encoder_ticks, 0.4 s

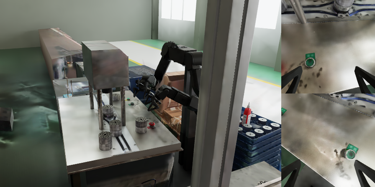R joints -18 15 49 -119 -18 -27 75, 362 -4 74, 54 41 -74, 51 -85 -10, 99. L joints 0 -25 -6 124 28 12 -73, 384 230 86, 68 -19 -71, -18 -98 9, 99. Camera 1005 1739 780, -33 -88 -34, -94 35 0
1847,2218,2603,695,1842,1739,2904,99,2053,1761,1977,3454,2366,2188,1219,99

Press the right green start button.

1838,2217,2596,683,1846,1737,2903,99,2053,1761,1977,3454,2366,2188,1219,100
